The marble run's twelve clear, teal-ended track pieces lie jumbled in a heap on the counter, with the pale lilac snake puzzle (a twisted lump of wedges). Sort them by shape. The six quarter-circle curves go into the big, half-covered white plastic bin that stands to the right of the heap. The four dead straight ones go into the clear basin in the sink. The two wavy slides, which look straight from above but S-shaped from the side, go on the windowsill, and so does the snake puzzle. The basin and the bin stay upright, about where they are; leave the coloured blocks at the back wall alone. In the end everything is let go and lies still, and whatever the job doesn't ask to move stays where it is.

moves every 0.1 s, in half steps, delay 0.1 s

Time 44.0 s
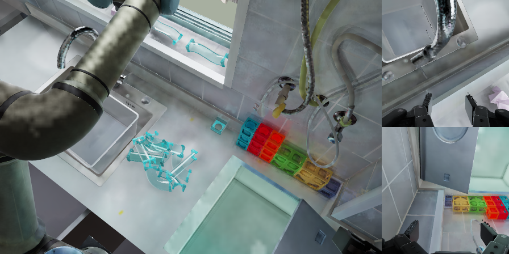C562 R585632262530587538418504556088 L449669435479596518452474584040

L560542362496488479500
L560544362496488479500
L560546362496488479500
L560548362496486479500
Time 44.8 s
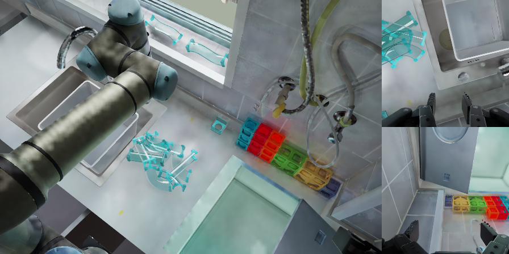C562 R585632262530587538418504556088 L470687385503599510434494575041

L557560365493488481500
L558562367494488483500
L558562367494488483500
L557564370495490485500
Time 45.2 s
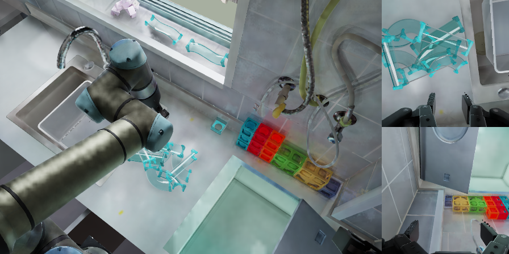C562 R585632262530587538418504556088 L481698360513599507428505570041

L554566369493490486500
L551564380495492489500
L549560390495494491500
L536552430497496495500
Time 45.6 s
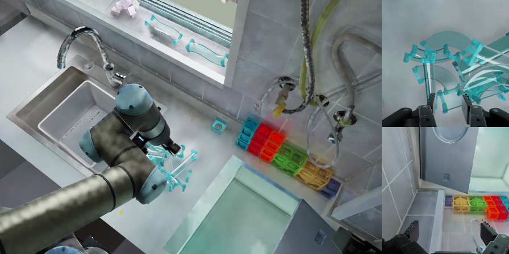C562 R585632262530587538418504556088 L490710338521598505425513565041

L523546461
L510526488
L505512493
hold
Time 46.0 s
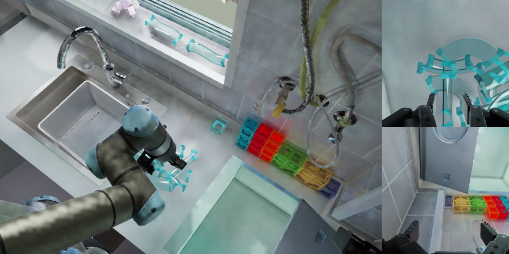C562 R585632262530587538418504556088 L493715333522597504425514564041

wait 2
L500504500
L499504498
L499506498
L498506496
L499506498
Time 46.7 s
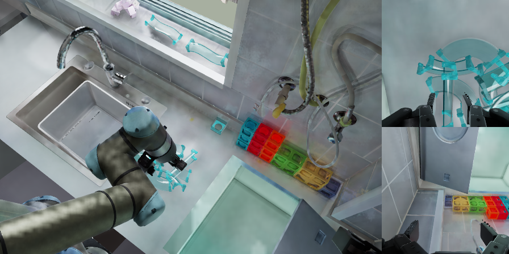C562 R585632262530587538418504556088 L493716333522598504425514564041

L498506496
L499506498
L498506496
L499504498
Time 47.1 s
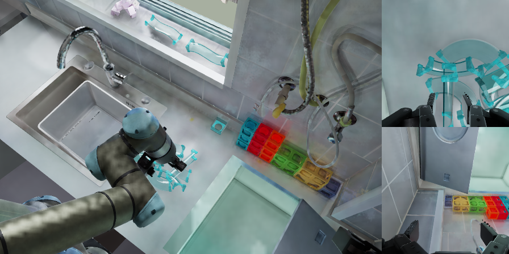C562 R585632262530587538418504556088 L493717332522598504425514564041

L499506498
L500504500
L499506498
L499506498
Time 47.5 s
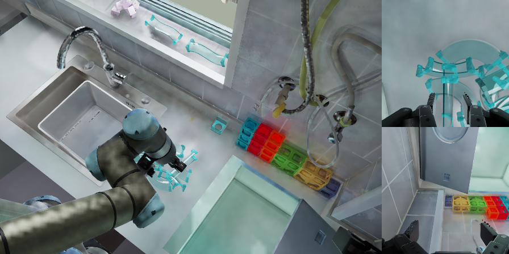C562 R585632262530587538418504556088 L492718332522598504425514564041

L499508498
L499508498
L499508498
L500504500
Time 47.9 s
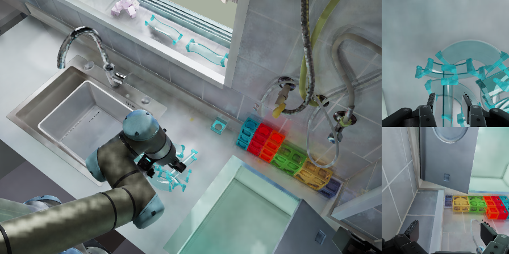C562 R585632262530587538418504556088 L492719332522598504425514564041

L500504500
L502504499
L502506499
L502508499
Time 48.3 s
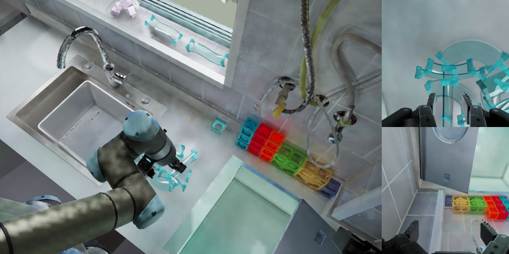C562 R585632262530587538418504556088 L493719332522598504425514564041

L500508500
L500506500
L500506500
L500504500
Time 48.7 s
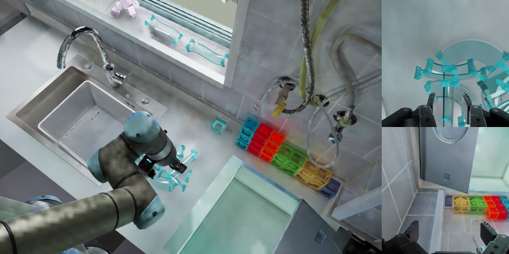C562 R585632262530587538418504556088 L493720332522598504425514564041

L500506500
L500506500
L502508499
L502506499
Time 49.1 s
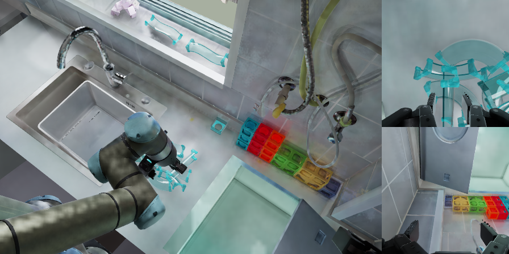C562 R585632262530587538418504556088 L493721332522598504425514564041

L502506499
L500506500
L500508500
L500506500
